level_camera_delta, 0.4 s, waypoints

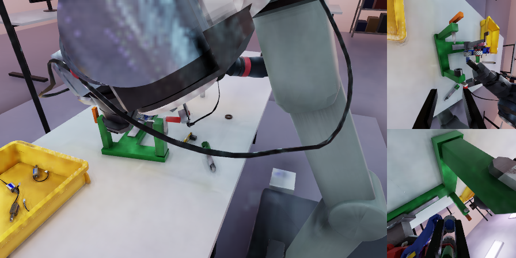R -143 418 748, -78 57 -25, -17 -59 -79, 16. L -164 331 569, -1 79 61, 31 -58 76, 43. Camera 538, 0 54 84, 100 1 0

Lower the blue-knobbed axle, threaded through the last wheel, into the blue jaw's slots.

R500501504500500500484 L500500500500500500501
